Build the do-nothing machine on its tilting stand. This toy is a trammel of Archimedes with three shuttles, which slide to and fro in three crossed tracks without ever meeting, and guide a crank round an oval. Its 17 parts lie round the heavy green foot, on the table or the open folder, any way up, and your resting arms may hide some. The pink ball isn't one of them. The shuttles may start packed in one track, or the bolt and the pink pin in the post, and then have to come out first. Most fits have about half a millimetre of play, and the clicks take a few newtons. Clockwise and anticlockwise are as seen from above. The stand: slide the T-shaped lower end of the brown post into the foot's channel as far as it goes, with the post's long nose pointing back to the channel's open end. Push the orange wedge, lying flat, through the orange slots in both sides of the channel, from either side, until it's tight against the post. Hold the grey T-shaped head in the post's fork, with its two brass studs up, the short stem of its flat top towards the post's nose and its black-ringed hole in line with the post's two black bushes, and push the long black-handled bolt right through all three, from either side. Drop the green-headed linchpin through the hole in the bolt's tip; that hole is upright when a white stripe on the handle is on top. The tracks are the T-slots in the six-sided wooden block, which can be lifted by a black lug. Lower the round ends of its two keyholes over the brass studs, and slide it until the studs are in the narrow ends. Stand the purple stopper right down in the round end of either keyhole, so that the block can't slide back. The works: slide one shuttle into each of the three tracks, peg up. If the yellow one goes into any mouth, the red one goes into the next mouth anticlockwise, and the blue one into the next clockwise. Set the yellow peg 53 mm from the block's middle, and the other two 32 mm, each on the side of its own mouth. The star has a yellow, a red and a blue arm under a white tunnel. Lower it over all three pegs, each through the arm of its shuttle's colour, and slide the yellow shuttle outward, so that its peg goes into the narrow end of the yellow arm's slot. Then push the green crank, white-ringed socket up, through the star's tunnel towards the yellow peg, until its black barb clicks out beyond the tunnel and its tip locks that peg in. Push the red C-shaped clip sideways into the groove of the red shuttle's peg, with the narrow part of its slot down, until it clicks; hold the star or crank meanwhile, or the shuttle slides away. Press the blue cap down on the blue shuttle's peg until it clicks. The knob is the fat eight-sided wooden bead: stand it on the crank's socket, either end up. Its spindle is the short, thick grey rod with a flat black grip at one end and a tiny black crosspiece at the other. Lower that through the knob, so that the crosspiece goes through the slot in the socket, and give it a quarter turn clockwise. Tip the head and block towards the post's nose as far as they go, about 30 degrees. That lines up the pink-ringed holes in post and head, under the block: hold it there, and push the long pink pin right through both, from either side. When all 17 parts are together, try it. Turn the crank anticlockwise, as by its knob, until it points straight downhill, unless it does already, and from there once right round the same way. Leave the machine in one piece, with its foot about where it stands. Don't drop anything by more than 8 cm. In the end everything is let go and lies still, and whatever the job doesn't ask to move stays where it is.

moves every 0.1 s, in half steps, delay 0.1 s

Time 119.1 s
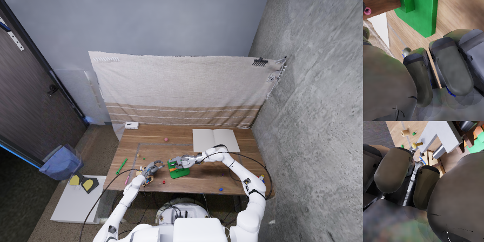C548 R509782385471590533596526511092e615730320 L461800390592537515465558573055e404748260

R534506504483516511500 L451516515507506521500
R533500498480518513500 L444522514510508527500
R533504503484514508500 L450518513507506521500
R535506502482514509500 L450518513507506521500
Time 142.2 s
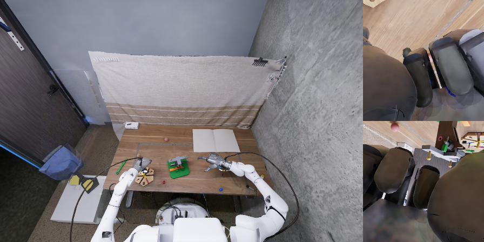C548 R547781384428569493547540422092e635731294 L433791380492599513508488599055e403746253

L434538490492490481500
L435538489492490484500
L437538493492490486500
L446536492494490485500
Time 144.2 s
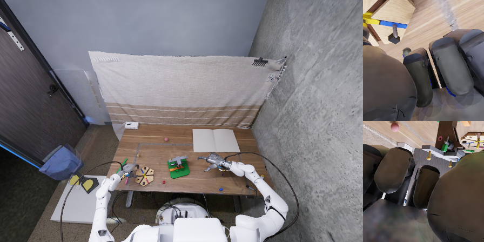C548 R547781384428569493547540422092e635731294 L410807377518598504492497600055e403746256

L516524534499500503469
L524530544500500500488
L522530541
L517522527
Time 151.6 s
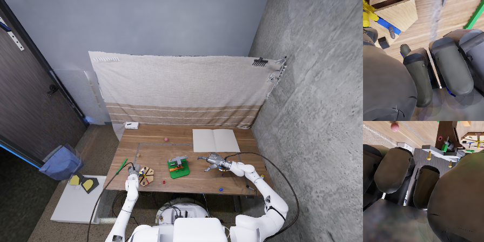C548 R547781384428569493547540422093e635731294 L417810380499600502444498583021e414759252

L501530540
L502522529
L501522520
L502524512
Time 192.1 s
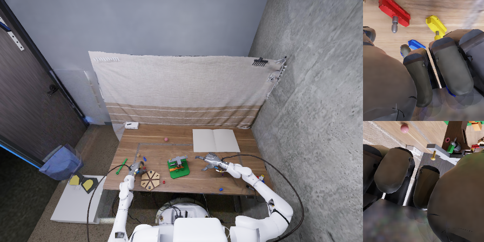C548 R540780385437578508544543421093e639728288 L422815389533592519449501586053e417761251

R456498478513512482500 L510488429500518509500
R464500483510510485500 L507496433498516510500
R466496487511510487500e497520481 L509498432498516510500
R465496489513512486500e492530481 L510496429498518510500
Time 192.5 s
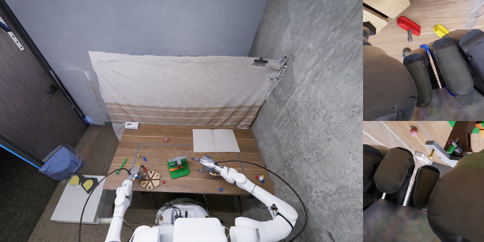C548 R534780383449583520542545422093e640727284 L425813376530594515460498591055e413755241

R461494487510510490500 L509498432500518509500e478458450
R462498484507508492500 L506496431500518509500e478456450
R468496490509508491500 L510496425498520510500
R469496489507508492500 L511496431498518510500
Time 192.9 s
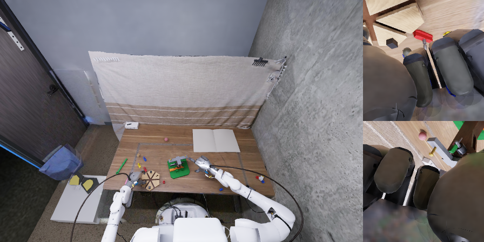C548 R528779382458585531541548422093e638732282 L427813362526596512472496596055e410749232

R478500489 L507496433498518510500
R487500493e492520493 L509496436498516510500
R496502497e495514491 L507496444500514509500
L505496459500510504500
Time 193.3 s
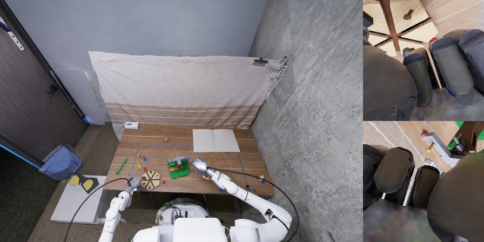C548 R526778381460586533540548422093e637736282 L430812350521597509484495599055e409743224

L502498465499508503500
L503498471500508504500
L503498476500506504500
L503496480499504503500
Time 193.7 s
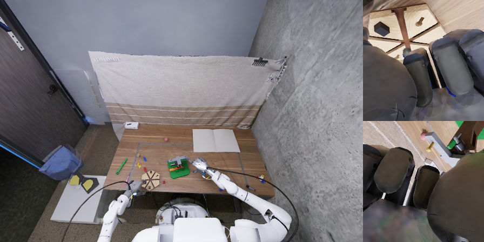C548 R525779381460586532540548422093e637736282 L430812345519598507490495599055e409739220

L502496483499504503500
Re495510491 L502496483
Re495512491 L500498484501504502500
L501498486
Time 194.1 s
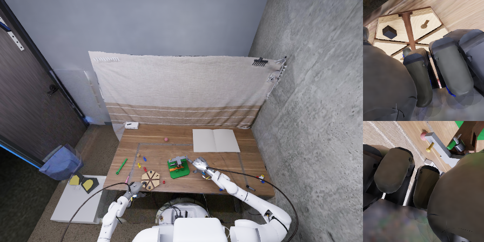C548 R525779381460586532540548422093e636737281 L431811341518598506492495600055e409738218

L499500489501502502500
L499500494
hold
hold
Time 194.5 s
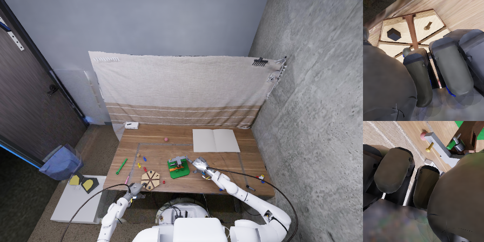C548 R525779381460586532540548422093e636738281 L431812340518598506493495600055e409737217

hold
hold
hold
hold
L510508519498500501480
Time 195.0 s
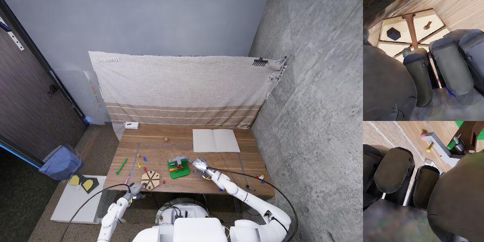C548 R525779381460586532540548422093e636738281 L431811340518598507493494600055e409738218

L520520537498500501480
L526526545500502500492
L524528537
L517520527
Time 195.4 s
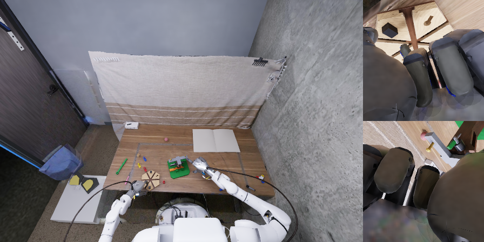C548 R525779381460586532540548422093e636738281 L435815347517598506493495600036e408741223

L512520518
L508522511
L508524507
L506516506
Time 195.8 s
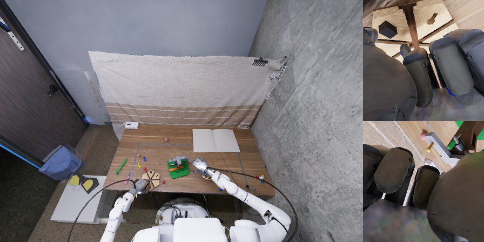C548 R525779381460586532540548422093e636738281 L437819350518598507494495600036e408744227

L502514504
L501514502
L503518501
L503514501
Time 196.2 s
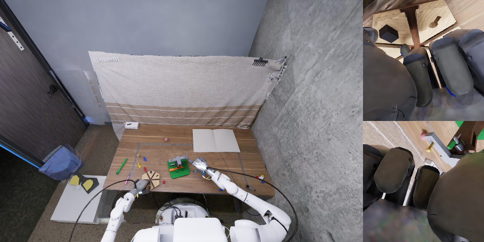C548 R525779381460586532540548422093e636738281 L437821350518598507494495600036e409745228

L503512501
L501512502
L500510500
L500506500
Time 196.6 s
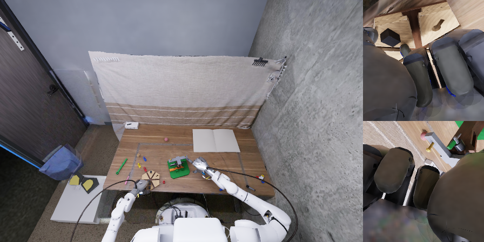C548 R525779381460586532540548422093e636738281 L438823350518598506494495600036e409745228

hold
hold
L500502500498500501463
L499502498498500501463
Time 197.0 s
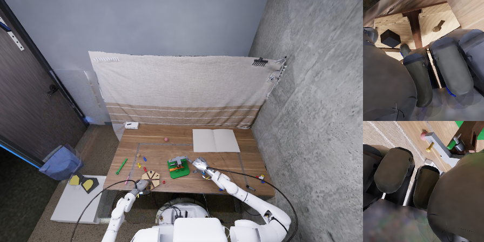C548 R525779381460586532540548422093e636738281 L438823350518598506493495600018e409745228

L499502498500500500485
L499502498500500500485
L499502498500500500485
L502502499
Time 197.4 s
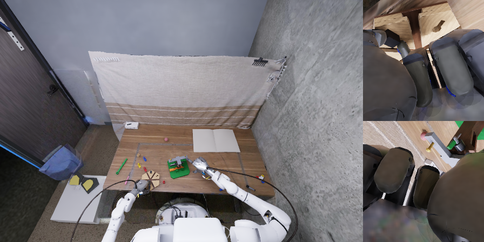C548 R525779381460586532540548422093e636738281 L437823350517598506493495600018e409745228

hold
L500500500
hold
L502478499
L502456499
L506430508
L511418517503502501490
L521404523504504500490
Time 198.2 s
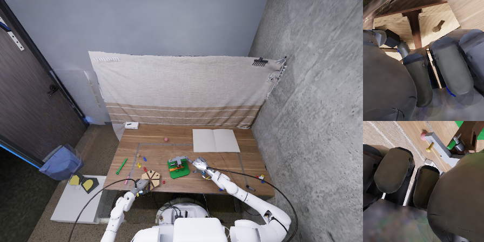C548 R525779381460586532540548422093e636738281 L439814350517598504494497600018e408743227

L530394527504506500490
L538388534504508500490
L545386537505508502490
L549388542505508502490
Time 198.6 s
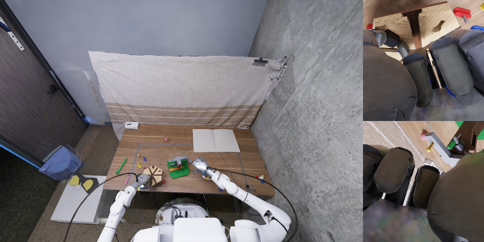C548 R525779381460586532540548422093e636738281 L446796354518598503498497600018e405741231

L554390542505508502490
L558394544507510501490
L563398546506512499490
L570408547504512500490
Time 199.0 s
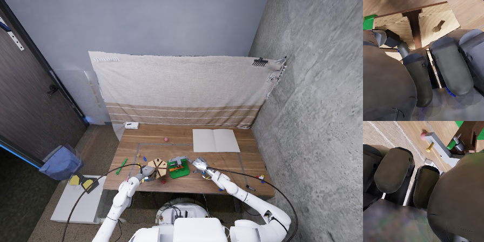C548 R525779381460586532540548422093e636738281 L457778361518598503504497600018e400738242

L574414549505512502490
L573434547505512502490
L566450544505512502490
L558462537503510501490
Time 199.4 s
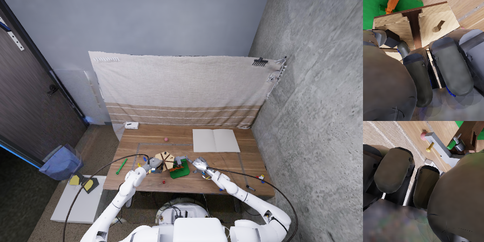C548 R525779381460586532540548422093e636738281 L470766369518598502511496599018e396733259

L561474538503510501490
L566486542504510500490
L561492538503510501490e514514574
L558504537503510501490e524536566
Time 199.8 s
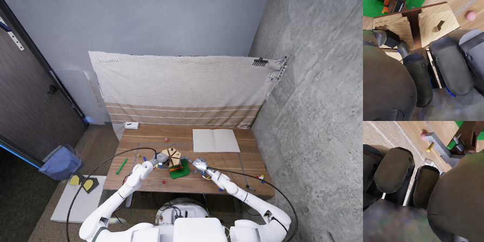C548 R525779381460586532540548422093e636738281 L481765376516599502517496598018e396730273

L557512535503508496490
L551518527501508497490
L537522519502506499490
L524520515
